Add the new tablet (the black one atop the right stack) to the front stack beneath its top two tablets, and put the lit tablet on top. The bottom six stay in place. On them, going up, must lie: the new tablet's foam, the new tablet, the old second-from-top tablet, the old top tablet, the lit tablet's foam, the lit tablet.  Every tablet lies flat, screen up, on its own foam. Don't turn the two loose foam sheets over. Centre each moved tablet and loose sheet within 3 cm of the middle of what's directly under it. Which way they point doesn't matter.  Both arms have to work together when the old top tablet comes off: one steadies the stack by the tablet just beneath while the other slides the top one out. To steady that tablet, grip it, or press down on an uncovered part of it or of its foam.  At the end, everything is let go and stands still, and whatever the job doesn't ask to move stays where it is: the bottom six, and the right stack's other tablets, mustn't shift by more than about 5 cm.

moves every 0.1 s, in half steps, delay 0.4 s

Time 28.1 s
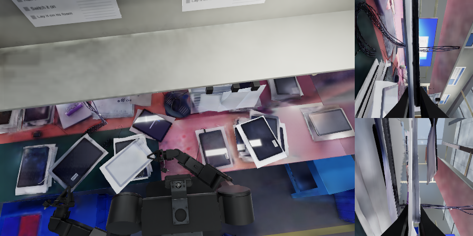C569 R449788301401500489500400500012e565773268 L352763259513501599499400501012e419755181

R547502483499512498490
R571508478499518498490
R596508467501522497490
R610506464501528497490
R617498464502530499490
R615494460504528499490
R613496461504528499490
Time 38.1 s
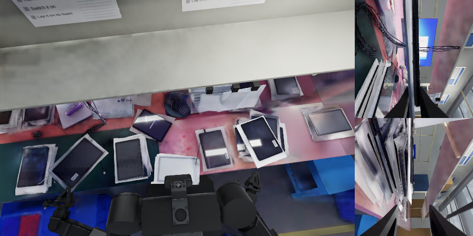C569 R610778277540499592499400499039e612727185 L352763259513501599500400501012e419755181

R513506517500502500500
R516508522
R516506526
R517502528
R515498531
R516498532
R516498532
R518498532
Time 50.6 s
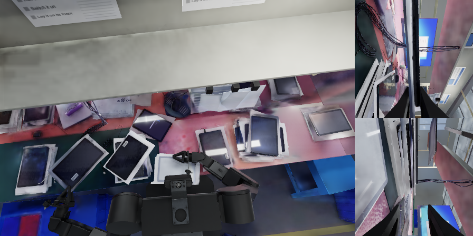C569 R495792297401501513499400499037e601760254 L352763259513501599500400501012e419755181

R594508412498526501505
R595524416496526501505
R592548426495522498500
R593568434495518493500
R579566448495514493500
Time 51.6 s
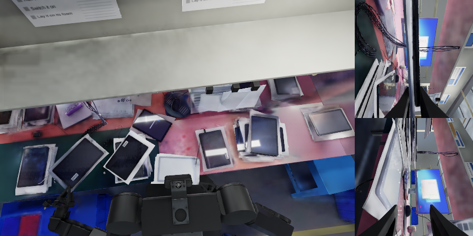C569 R533800262412498548501400498041e618745220 L352763259513501599500400501012e419755181

R506500500
R504500499
R504500499
hold
hold
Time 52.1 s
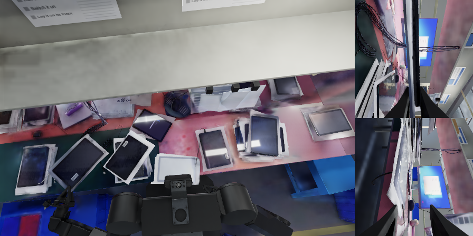C569 R536803260414499550501400499041e617746218 L352763259513501599500400501012e419755181

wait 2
R500508500
R500516500
R496534501499502498500
R495546504499504498500
R495542508
R495532508
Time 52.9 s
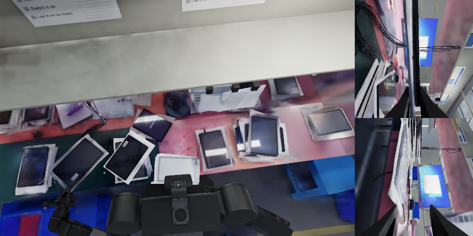C569 R537805258414499552501400500041e615747218 L352763259513501599500400501012e419755181

R498516505
R497506503
R488498509
R481498513
R469496520
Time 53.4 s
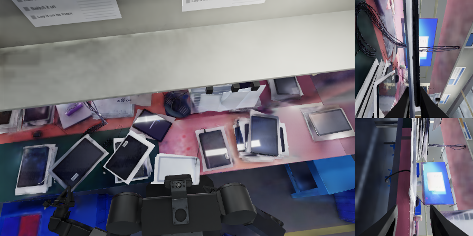C569 R537812259416501554499400500041e611751218 L352763259513501599500400501012e419755181

R460494525
R455488527504498505500
R455486527504498505500
R456488525503496503500
R455488523503496503500
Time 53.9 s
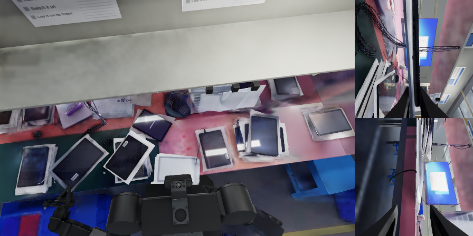C569 R534814261416503554498400501041e610753218 L352763259513501599500400501012e419755181

R455488523504496505500
R455488523504496505500
R460488519
R466488517
R476488509
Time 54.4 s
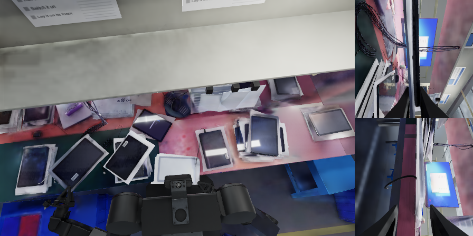C569 R526813266416502555499400501041e607756219 L352763259513501599500400501012e419755181

R481490505
R486490503
R488492502
R488492502
R488492502
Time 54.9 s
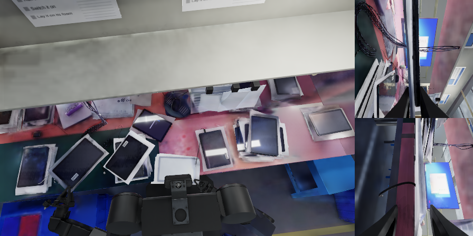C569 R522813269416501555499400501041e605758220 L352763259513501599500400501012e419755181

R491492503501498502460
R494496502500498500460
R498496501500500500472
R502504499499500498489
R503504497500500500489
R501504497500500500489
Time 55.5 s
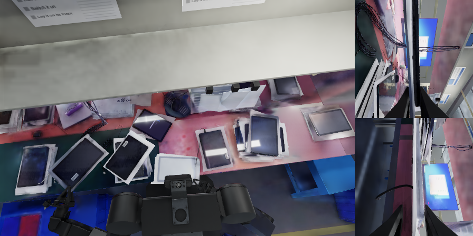C569 R520811270416499554501400500012e604758221 L352763259513501599500400501012e419755181

R502504499
hold
R502494499
R504488500
R506466498
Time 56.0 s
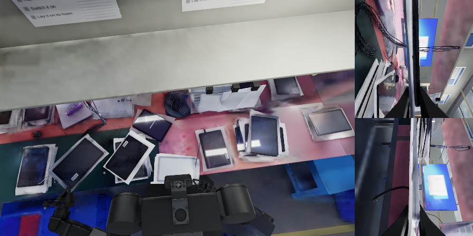C569 R520811270416499554501400500012e606757221 L352763259513501599500400501012e419755181

R510450498
R523444498
R530448500
R542454510505502507490
R549456516505502507490
R542452516505502507490
R528448513505502507490
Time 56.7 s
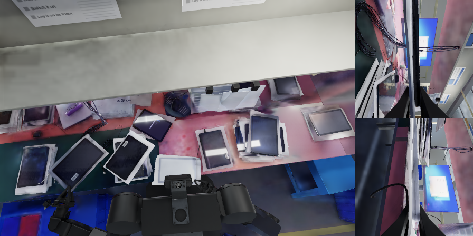C569 R524808268415504552497400502012e611753221 L352763259513501599500400501012e419755181

R509426512505502509490
R499408513506502511490
R492384514509502512490
R494372517508502510490
R493376515509502512490
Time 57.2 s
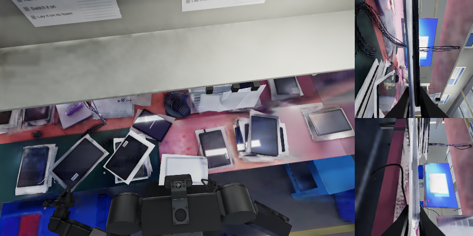C569 R533803269415506552495400503012e619745223 L352763259513501599500400501012e419755181

R490382512509500514490
R489412510506502511490
R491432510506500511490
R493450509505500509490
R495462510505502509490
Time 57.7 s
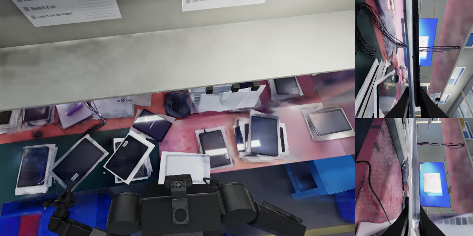C569 R534784270415505552496400502012e627735223 L352763259513501599500400501012e419755181

R497464510505502509490
R496466508503502509490
R496466508503502509490
R496466508505502509490
R496474506504502505490
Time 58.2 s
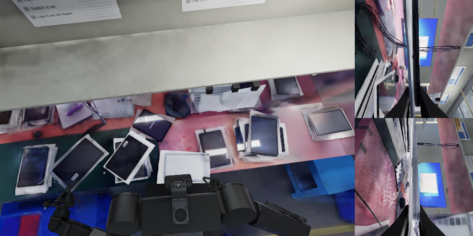C569 R533781270415504552496400502012e628732223 L352763259513501599500400501012e419755181

R498486505
R500494500
hold
hold
hold
hold
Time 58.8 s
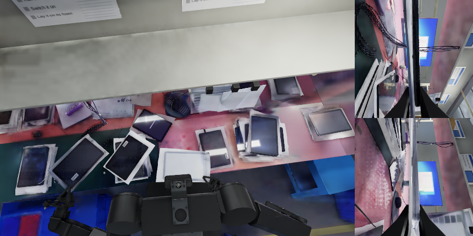C569 R533776271415501553500400500012e628732223 L352763259513501599500400501012e419755181

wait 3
R491502503500498500490
R483502506
R460500513501494502490
R438496523501490504490
R412490532502488506490
R395490534502486506490
R385488536503484508490
R382486537503482508490
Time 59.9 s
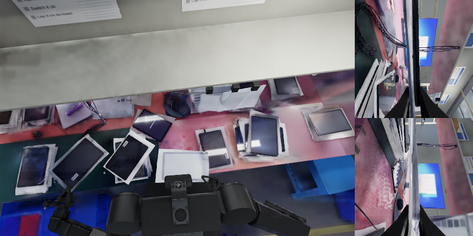C569 R526778274413503549496400501012e625737225 L352763259513501599500400501012e419755181

R381488535502482506490
R381490535502482506490
R379490536502482506490
R382498537501482504490
R383504536501482502490
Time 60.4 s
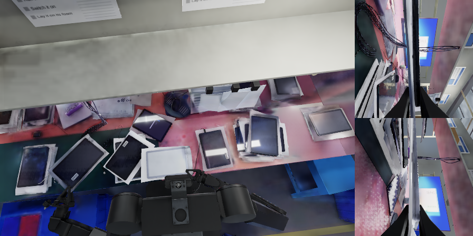C569 R503779282407503538497400501012e613752233 L352763259513501599500400501012e419755181

R381506535501482502490
R379504536499482503490
R379504536498482501490
R386508531500484500490
R391514527500486500490
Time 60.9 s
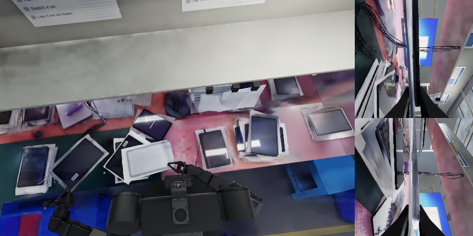C569 R477777291403501524499400500012e593767247 L352763259513501599500400501012e419755181

R410522516498492501490
R426528508
R453534500
R468538499
R480532499
